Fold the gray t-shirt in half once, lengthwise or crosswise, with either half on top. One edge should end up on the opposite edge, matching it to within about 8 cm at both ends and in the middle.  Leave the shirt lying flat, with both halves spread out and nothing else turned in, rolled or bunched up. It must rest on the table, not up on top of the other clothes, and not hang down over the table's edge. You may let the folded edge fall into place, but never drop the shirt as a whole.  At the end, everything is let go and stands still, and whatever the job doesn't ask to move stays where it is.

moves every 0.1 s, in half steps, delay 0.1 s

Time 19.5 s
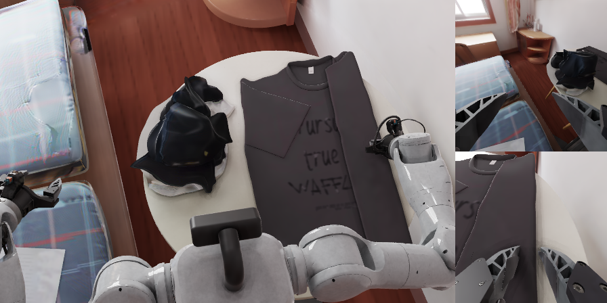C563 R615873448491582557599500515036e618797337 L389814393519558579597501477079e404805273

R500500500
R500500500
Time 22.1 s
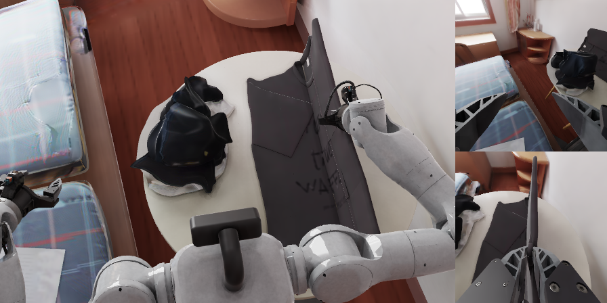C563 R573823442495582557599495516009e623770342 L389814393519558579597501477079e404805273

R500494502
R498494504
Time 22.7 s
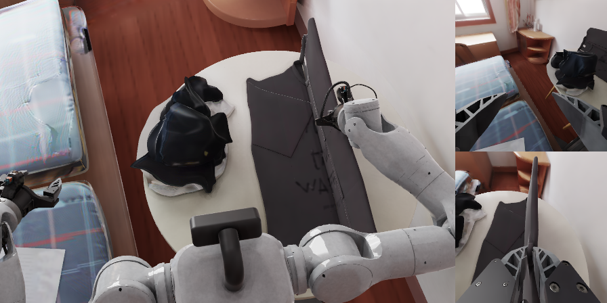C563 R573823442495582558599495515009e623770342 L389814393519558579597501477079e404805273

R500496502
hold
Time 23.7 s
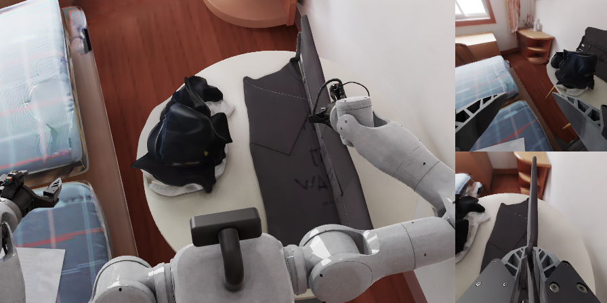C563 R566824443494582557599497515009e620759348 L389814393519558579597501477079e404805273

R446532499494500498492e459420557
R440542496494500496492e446418565
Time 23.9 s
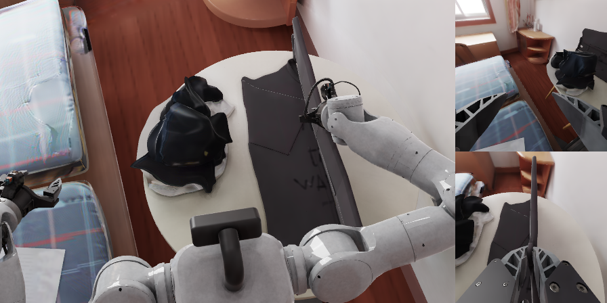C563 R558826444493583556599498514009e615749355 L389814393519558579597501477079e404805273

R435550492492500496492e432422572
R433558488492500496492e418430577
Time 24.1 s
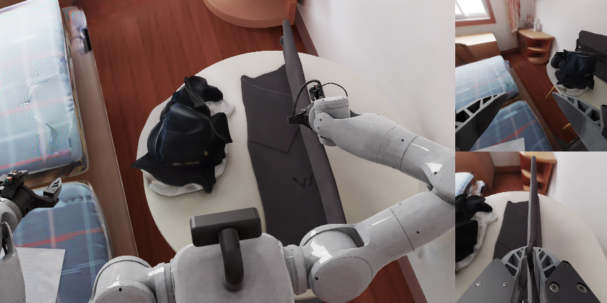C563 R552829444493583555599499514009e610743361 L389814393519558579597501477079e404805273

R435564486496500494492e404440578
R437570480496500492492e394452576
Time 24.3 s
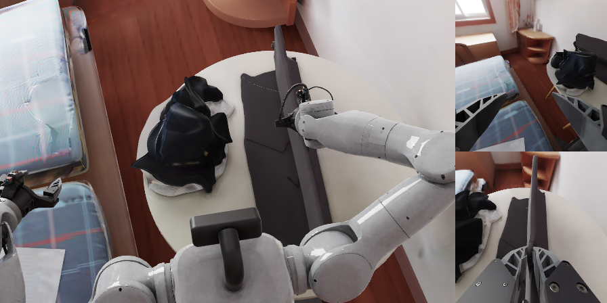C563 R545835443494584555599498513009e600737368 L389814393519558579597501477079e404805273

R438572476498500492492e386466573
R442572475500498492492e384480565
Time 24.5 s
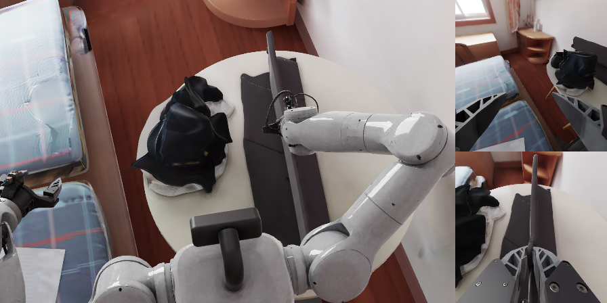C563 R538841442496584555599497512009e589733376 L389814393519558579597501477079e404805273

R448570471500496492492e383492557
R454564471502498492492e389500547
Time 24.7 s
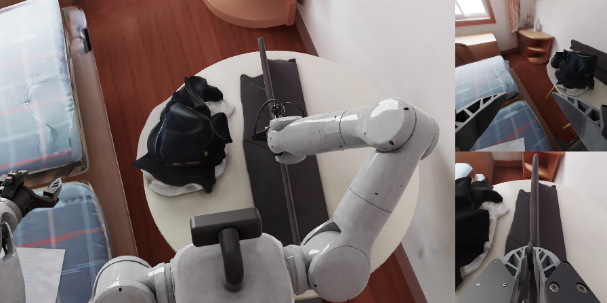C563 R532848439497583555599495513009e577731382 L389814393519558579597501477079e404805273

R460558472504498492492e398508538
R466552472502496494492e411514527
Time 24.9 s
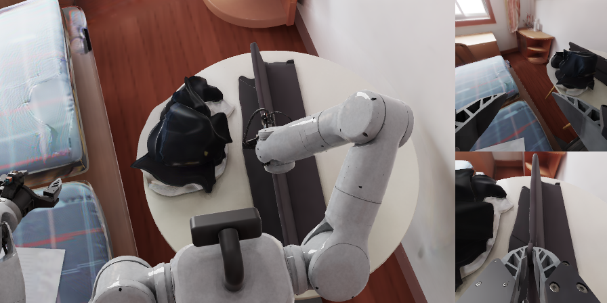C563 R526853437498581558599493513009e565732386 L389814393519558579597501477079e404805273

R476546471500496494492e427514520
R487536477502498494492e445514513
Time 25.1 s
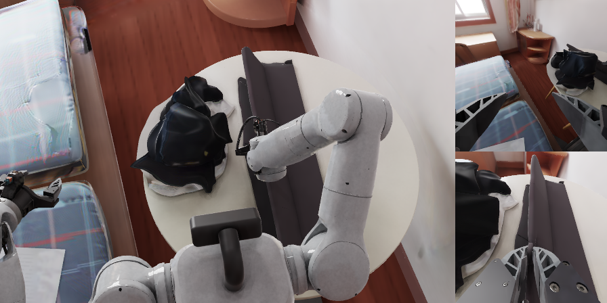C563 R523857435499581559599491514009e558733388 L389814393519558579597501477079e404805273

R493524484e468510508
R501514490e488504503
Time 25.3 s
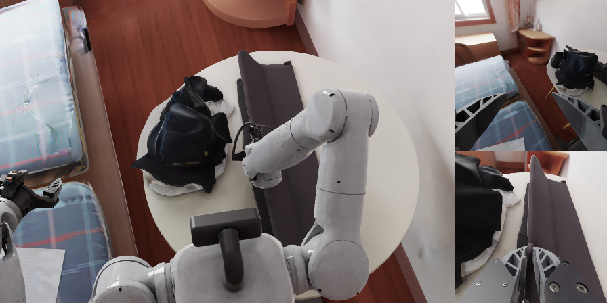C563 R522858434499580560598490515009e556734388 L389814393519558579597501477079e404805273

R506508494
R506506496
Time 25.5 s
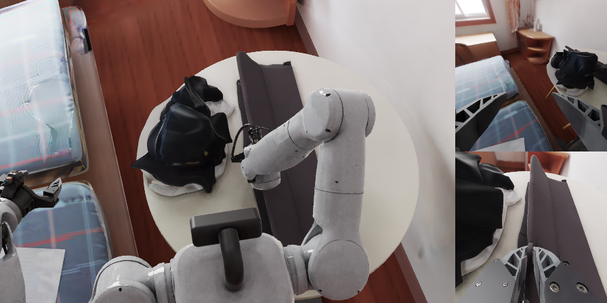C563 R522858434499580559598490515009e555734389 L389814393519558579597501477079e404805273

R506506496
R506506496
R504506496
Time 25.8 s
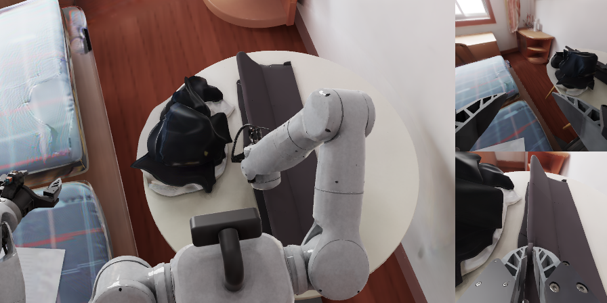C563 R522859434499581559598490515009e555734389 L389814393519558579597501477079e404805273

R504504498
hold
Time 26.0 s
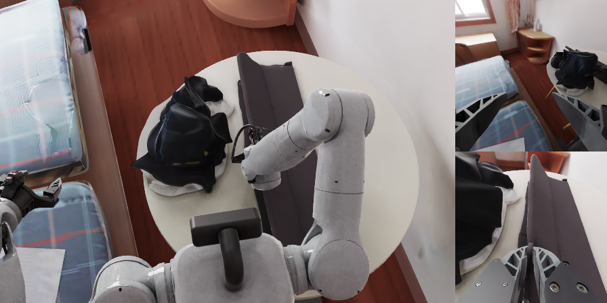C563 R522859434499581559598490515009e555734389 L389814393519558579597501477079e404805273

hold
R500500498500498500527
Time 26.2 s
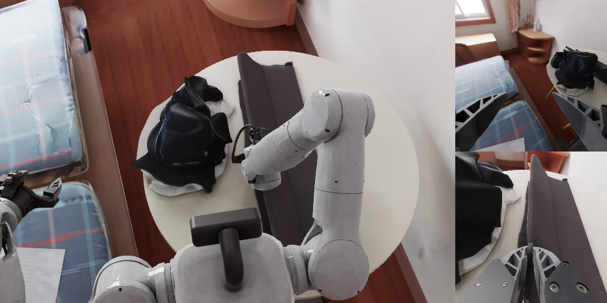C563 R523859434500581559598490514009e555734389 L389814393519558579597501477079e404805273

R500500500500498500527
R500500500500500500519
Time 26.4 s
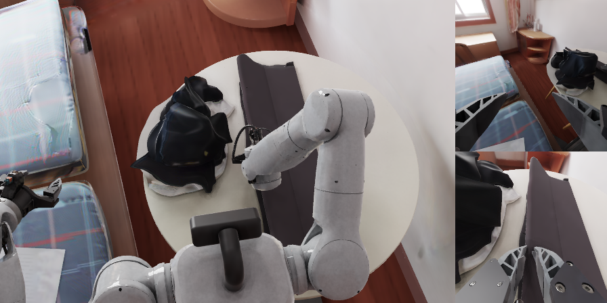C563 R523859433500581559598490515032e555734389 L389814393519558579597501477079e404805273

R496498502
R496498502
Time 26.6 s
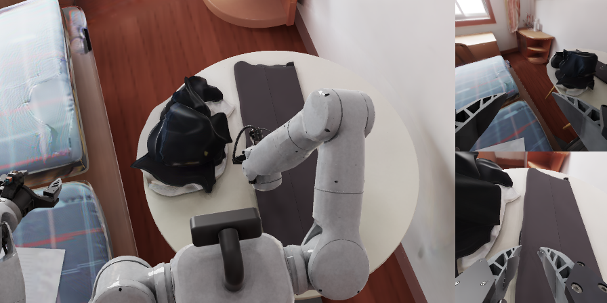C563 R523860433500581558598490515035e555734389 L389814393519558579597501477079e404805273

R498498502
hold
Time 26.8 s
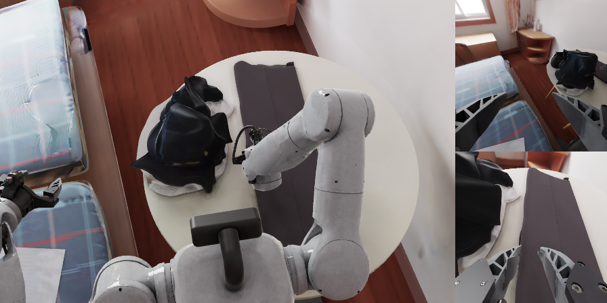C563 R523859433500581558598490515035e555734389 L389814393519558579597501477079e404805273

R504458504506500506500
R508418504511500511500
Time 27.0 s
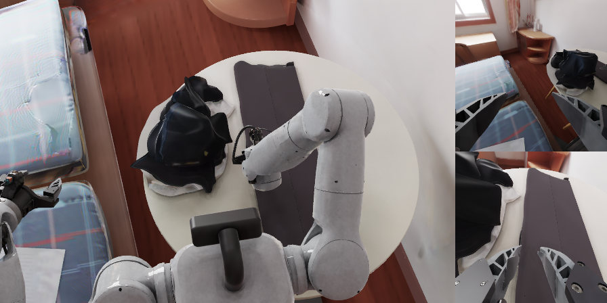C563 R523857433498580559598491515035e557731387 L389814393519558579597501477079e404805273

R522392507513500511500e587438445
R533386508515500511500e600442430
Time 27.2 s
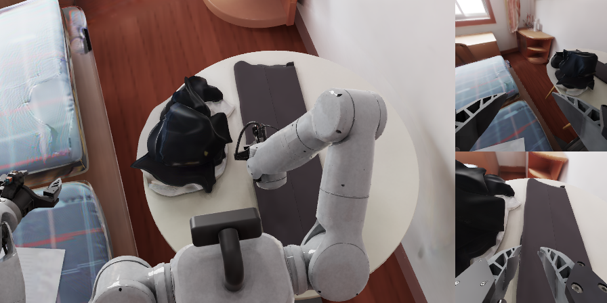C563 R525847434495578563599494515035e564726382 L389814393519558579597501477079e404805273

R543390509513502513500
R551396509513502513500
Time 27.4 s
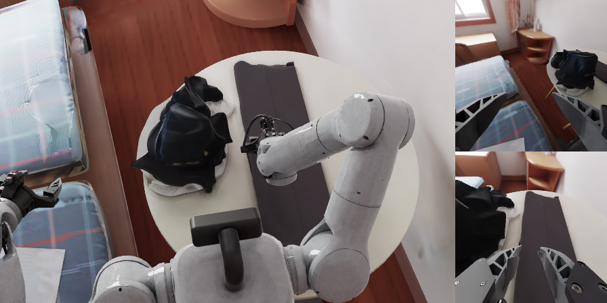C563 R529836434491575566599498515035e573721374 L389814393519558579597501477079e404805273

R533436508510502507500
R512478503
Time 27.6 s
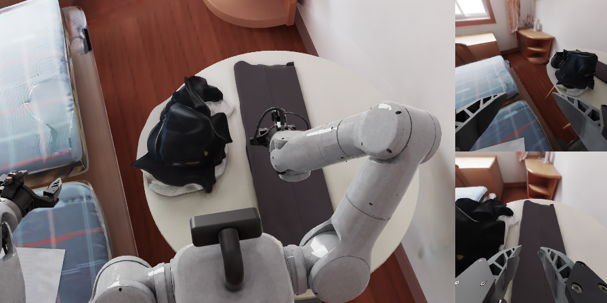C563 R533828435490571569599500514035e579717369 L389814393519558579597501477079e404805273

hold
hold
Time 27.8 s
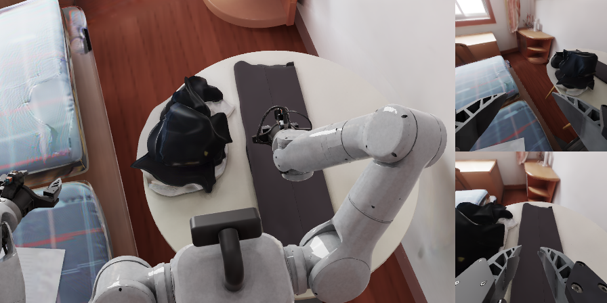C563 R533828435490571569599500514035e579717367 L389814393519558579597501477079e404805273

hold
hold
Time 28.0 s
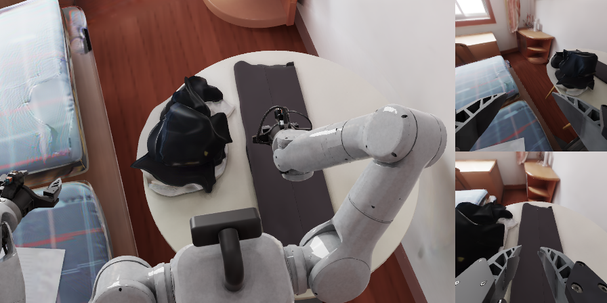C563 R533828435490571569599500514035e579717367 L389814393519558579597501477079e404805273

hold
hold
